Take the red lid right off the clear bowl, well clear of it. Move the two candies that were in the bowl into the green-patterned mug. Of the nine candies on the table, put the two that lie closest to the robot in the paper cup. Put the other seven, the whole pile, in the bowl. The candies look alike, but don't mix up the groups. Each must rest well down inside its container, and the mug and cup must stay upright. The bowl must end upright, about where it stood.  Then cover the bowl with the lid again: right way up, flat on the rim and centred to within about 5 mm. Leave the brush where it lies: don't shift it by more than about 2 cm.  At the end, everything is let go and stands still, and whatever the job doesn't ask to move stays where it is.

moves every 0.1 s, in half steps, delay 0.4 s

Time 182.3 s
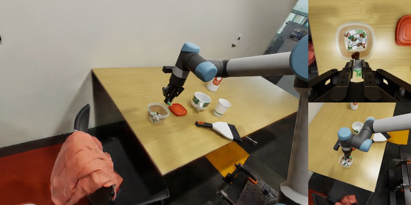C534 R556627446500600501585500552015

R478540515
R477542518
R477544518
R475546518
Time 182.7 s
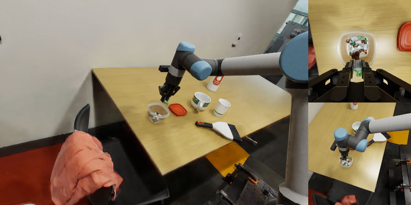C534 R552629449500600500585500552015

R480538514
R485542510
R491546506
R494550502
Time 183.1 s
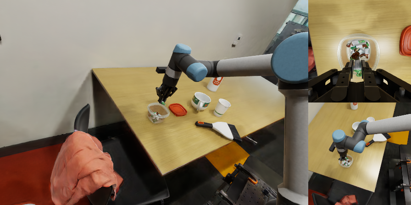C534 R550632451500600500585500552015

R497554499
R499556496
R500560496
R500562494
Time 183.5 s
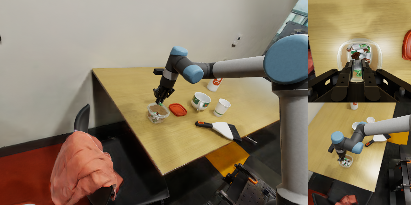C534 R548637453500600500585500552015

R502552493
R502548493
R502544493
R501542491
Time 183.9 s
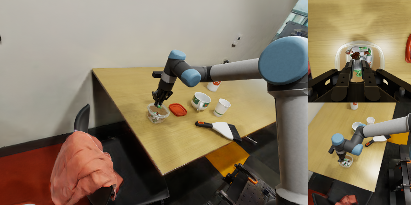C534 R547642454500600501585500552015

R501540491
R501532491
R503526490
R503520492497500499514
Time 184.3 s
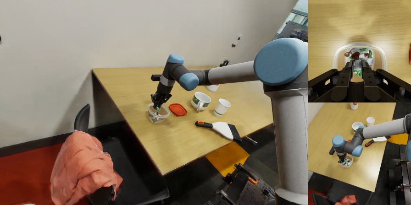C534 R547647454500600501585500552015

R503516492497500499511
R503490492497500499511
R502464493497500499511
R502420493497500499506
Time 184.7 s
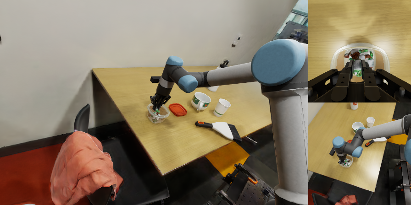C534 R547649454500600501585500552015

R502378495
R513350506500500500493
R525334514500500500493
R523368515500500500493
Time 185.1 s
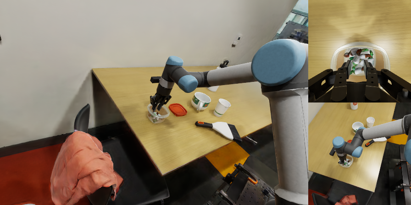C534 R548648454500600500585500552027

R518408512
R512444508
R507470506
R503484503
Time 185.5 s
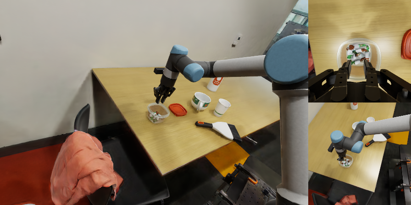C534 R549633454500600499585500552023

R501490504
R501494502
R501496502
hold
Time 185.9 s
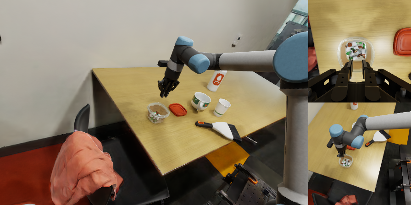C534 R550625455501600499585500552019

hold
hold
hold
R525516525
